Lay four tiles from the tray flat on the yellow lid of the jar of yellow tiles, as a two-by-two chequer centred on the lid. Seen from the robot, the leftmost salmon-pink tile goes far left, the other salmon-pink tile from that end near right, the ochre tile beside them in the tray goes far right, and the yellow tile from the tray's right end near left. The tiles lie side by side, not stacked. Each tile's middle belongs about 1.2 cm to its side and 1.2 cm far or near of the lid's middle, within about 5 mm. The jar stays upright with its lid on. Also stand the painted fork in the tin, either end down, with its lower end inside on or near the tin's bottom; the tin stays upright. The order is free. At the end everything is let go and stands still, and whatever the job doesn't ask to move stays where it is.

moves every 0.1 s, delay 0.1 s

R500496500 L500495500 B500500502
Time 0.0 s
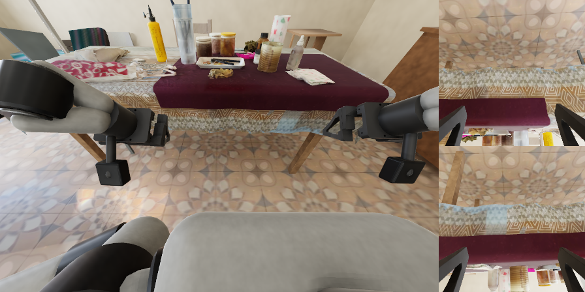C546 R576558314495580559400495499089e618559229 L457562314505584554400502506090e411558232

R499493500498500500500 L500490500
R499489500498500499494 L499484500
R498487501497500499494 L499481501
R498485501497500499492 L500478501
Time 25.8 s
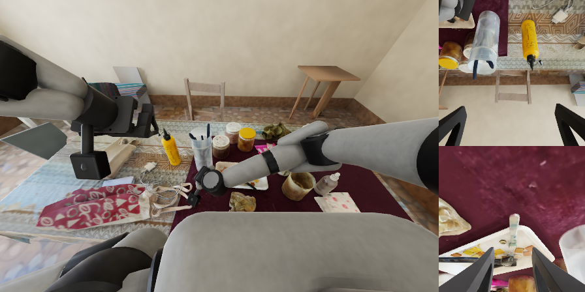C545 R493645329523592530421500561037e558557306 L451554317506584555400503506090e409554236

R495510496503500497500
R497509502503501499500e487502499
R501511502503500498500e487502498
R500508497
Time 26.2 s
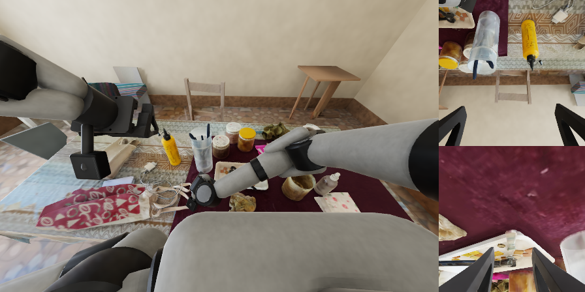C545 R492650329528589537421500561037e551560305 L451554317506584555400503506090e409554236

R499505500
R500506500
R501507501
R501507501
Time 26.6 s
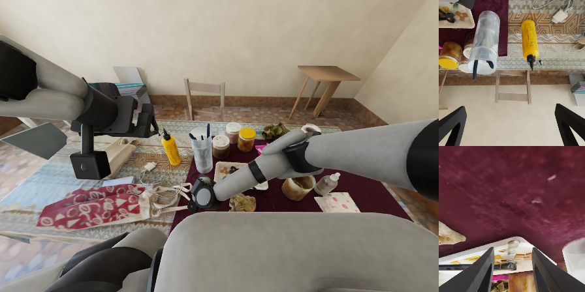C546 R493653327529588538420500560037e549561303 L451555314505584555400503506090e410555233

R501507500
R501507500
R501505499499500500463
R500502499499500500463
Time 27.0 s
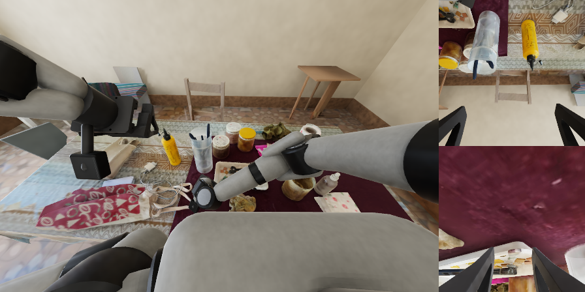C546 R493655328529588538420500560030e550563303 L451555314505584555400503506090e410555233

R500501499499500500478
R500501499500500500491
R500501499500500500491
R500501498499500500491
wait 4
R498488496497500502491
R496475494495499503491
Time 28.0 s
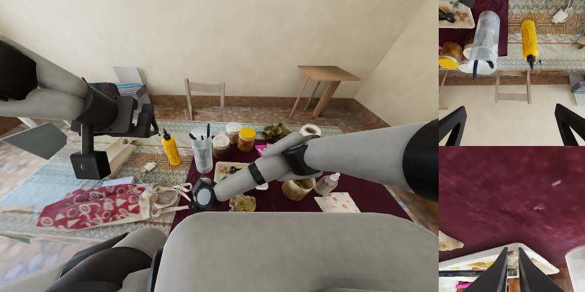C546 R493655327528589537421500561010e550562303 L451555314505584555400503506090e410555233

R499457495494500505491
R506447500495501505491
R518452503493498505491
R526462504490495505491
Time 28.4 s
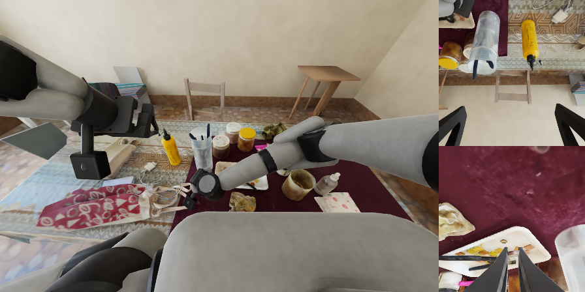C546 R491639323519594528419499559010e559553305 L451555314505584555400503506090e410555233

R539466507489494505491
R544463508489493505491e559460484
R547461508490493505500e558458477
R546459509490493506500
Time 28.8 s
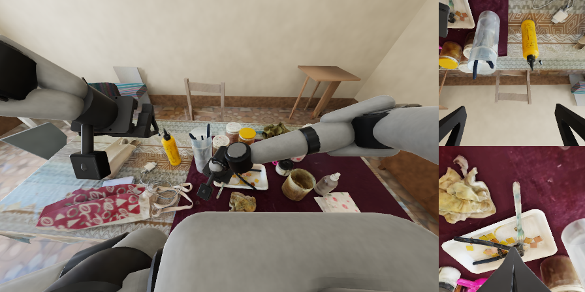C546 R503626323509599511412502548000e580541301 L451555314505584555400503506090e410555233

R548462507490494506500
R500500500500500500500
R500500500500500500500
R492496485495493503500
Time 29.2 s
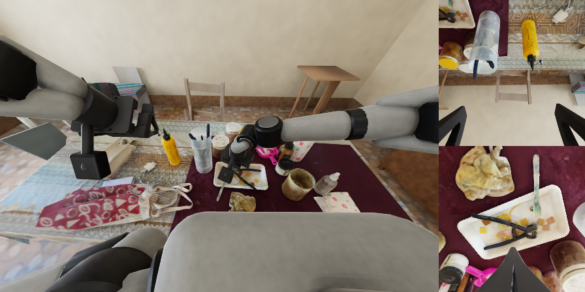C546 R513618325504600504410502543000e593532294 L451555314505584555400503506090e410555233

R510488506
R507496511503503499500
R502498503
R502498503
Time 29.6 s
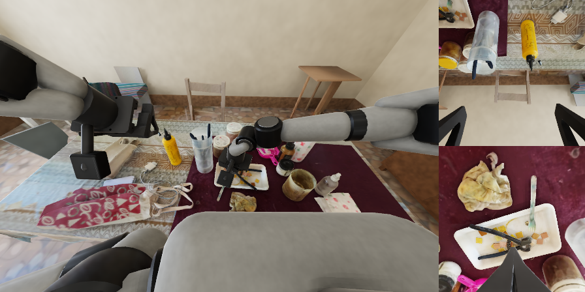C546 R513616323501600500409501540000e593532294 L451555314505584555400503506090e410555233

R502498503
R501498502
hold
hold
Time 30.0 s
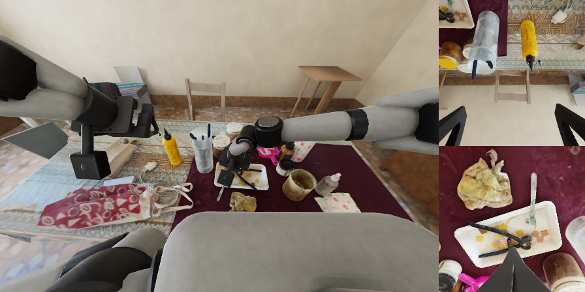C546 R513616324501600501409501541000e593532294 L451555314505584555400503506090e410555233

hold
R499506508497500501514
R499512516493501503508
R499518524490502505519
R495521523488501507512
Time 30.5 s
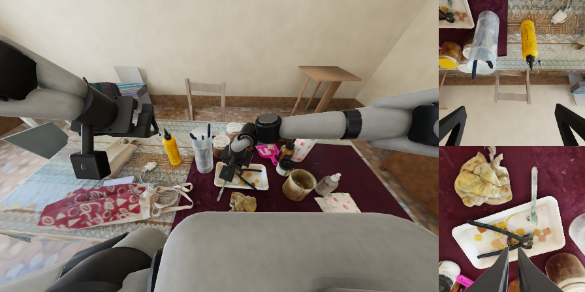C546 R515618328501600498409501542009e593534295 L451555314505584555400503506090e410555233

R493520519489500506508
R494521519488500506515
R493521520486500507514
R494516515489501505508
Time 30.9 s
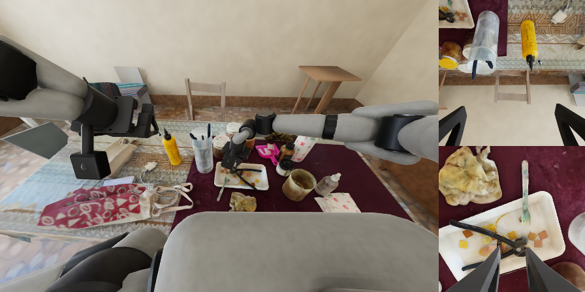C546 R514627340491598482410500543029e588544299 L451555314505584555400503506090e410555233

R494518507492500504506
R490517504493498505506
R493518506493500504500
R497516503495500502500
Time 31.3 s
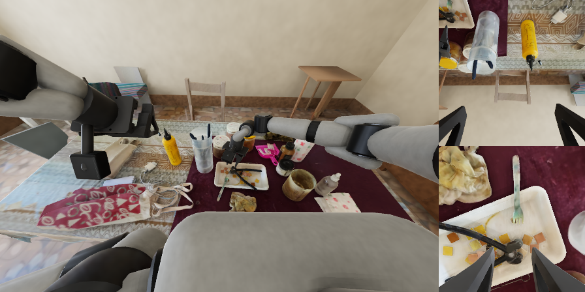C546 R513634345486595472410499544037e582552302 L451555314505584555400503506090e410555233

R495513499497499502500
R494511497497498502500
R495508498498499502500
R497507498
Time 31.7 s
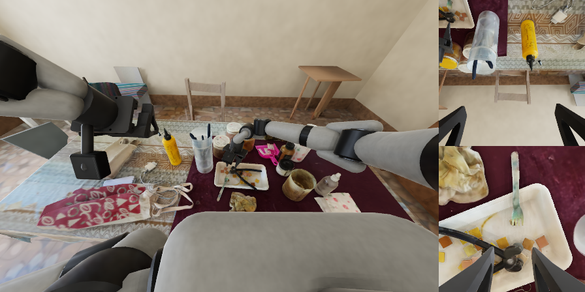C546 R513639346484594469410499544037e578556303 L451555314505584555400503506090e410555233

R497506498498499501500
R496506499
R496506499
R496506497498499501500
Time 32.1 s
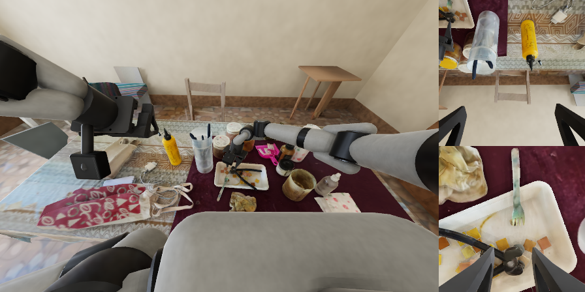C546 R513642346484593467410500544037e576558303 L451555314505584555400503506090e410555233

R496503498
R497500498e496497502
R497499498
R497498499
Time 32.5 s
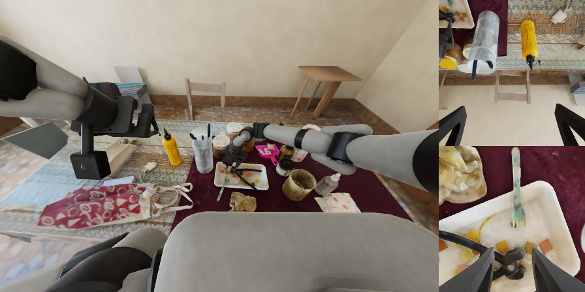C546 R513643346484593466410500545037e575559303 L451555314505584555400503506090e410555233

R496497500
R497498499
R498499500
hold
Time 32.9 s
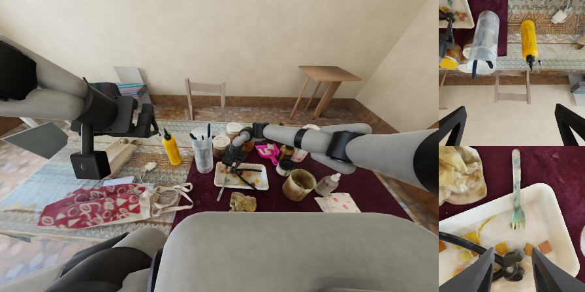C546 R513643346484593466410500544037e575559303 L451555314505584555400503506090e410555233

hold
hold
hold
R495508494499499501500
R490514489
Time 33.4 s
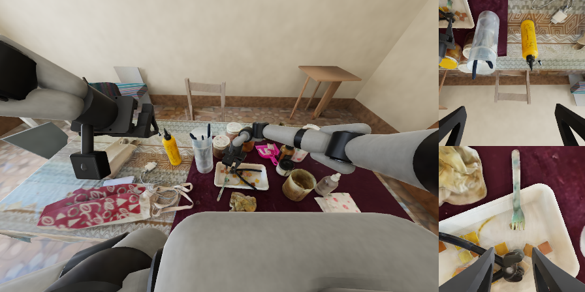C546 R513643346483592466410500544037e574559303 L451555314505584555400503506090e410555233

R489515488498499501500
R492514489
R495513492499499500500
R496512493
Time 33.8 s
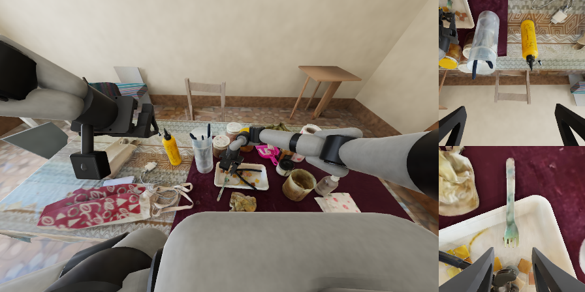C546 R509648343482591464410499543037e572562303 L451555314505584555400503506090e410555233

R497509494
R498507496
R499507496
R499508495
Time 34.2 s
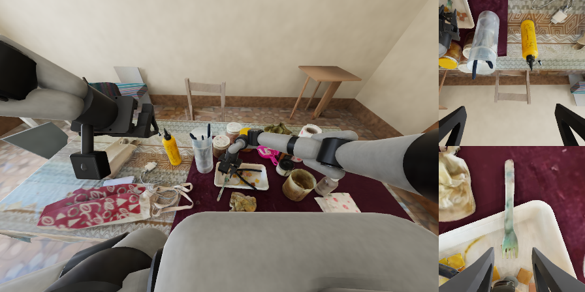C546 R508651341482591464409499542037e571564303 L451555314505584555400503506090e410555233

R499509496
R499509496
R499506496
R499503498500500500463
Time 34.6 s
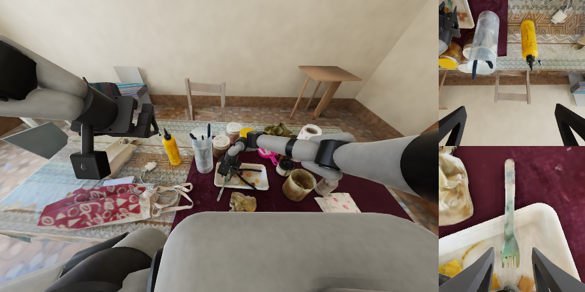C546 R507653340482591463409499543037e570565303 L451555314505584555400503506090e410555233

R500502498500499500463
R500502499500499500477
R500502499500500500485
R500502498500500500485
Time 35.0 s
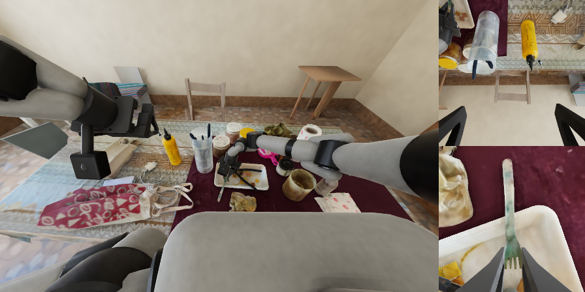C546 R507654340482591463409499542016e570565302 L451555314505584555400503506090e410555233

R500501499500500500485
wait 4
R500490500501500499490
R501480500503500499490
R504464500504500498490
R509452507505501498490
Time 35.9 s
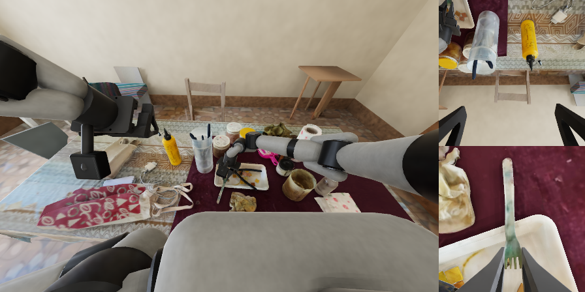C546 R506651337483592464409499541016e573563302 L451555314505584555400503506090e410555233

R518451508508500496490
R525456506511499494490
R533457502512499494490
R537455503513499494490
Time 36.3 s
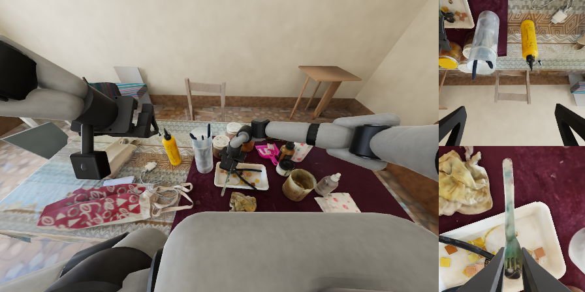C546 R512633338488596475408498540016e584549300 L451555314505584555400503506090e410555233

R542453505513499494490
R542453504513499494490
R545458503513500493490
R548462503513500494490
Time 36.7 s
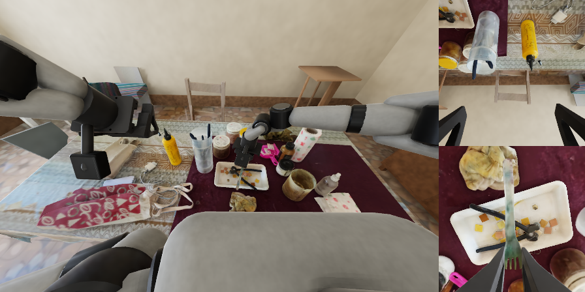C546 R526617338495600492407498537016e596533292 L451555314505584555400503506090e410555233

R546471503512500495490
R542478502510500495490
R536483499509499496490
R536486498509499496490
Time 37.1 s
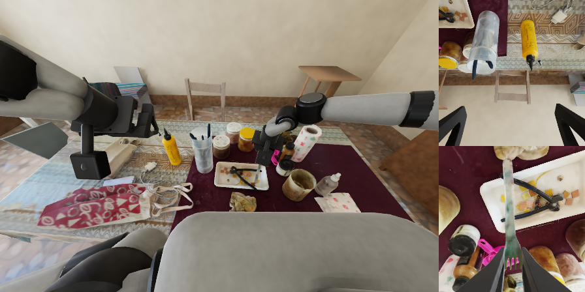C546 R543608338502600507407499537016e604521280 L451555314505584555400503506090e410555233

R539488499509500496490
R539490499509501496490
R539491499508500496490
R538492499508500497490
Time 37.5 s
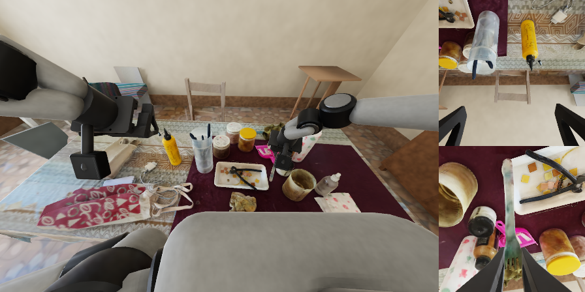C546 R558605338507598520407499536016e609515269 L451555314505584555400503506090e410555233

R538493499508500497490
R538493497508500497490
R537493498507500497490
R535492498507501497490
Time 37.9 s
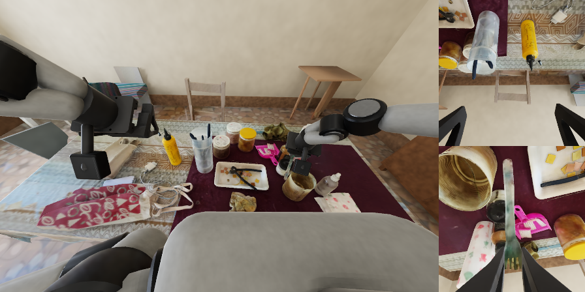C546 R572604337510595530406499535016e611512259 L451555314505584555400503506090e410555233

R523493499505501498490
R519494499504501498490
R517494501504500498490
R517495500504500499490
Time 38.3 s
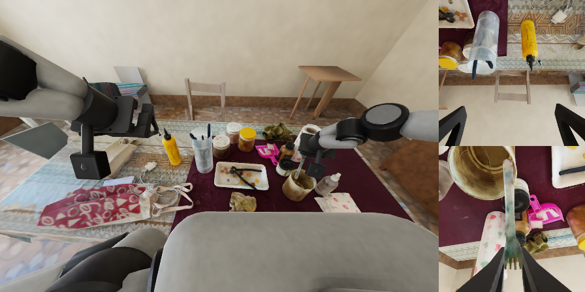C546 R582603337513592537406499535016e612510252 L451555314505584555400503506090e410555233

R515495500503500499490
R512495500502501499490
R510495500502501499490
R510495500
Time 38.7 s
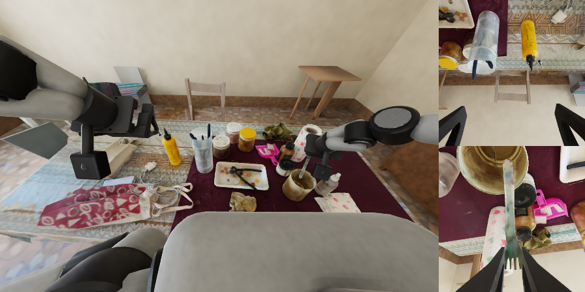C546 R586603337513591540406499534016e612510250 L451555314505584555400503506090e410555233

R510495500502501499490
R510495502
R509496500502500499490
R508495501
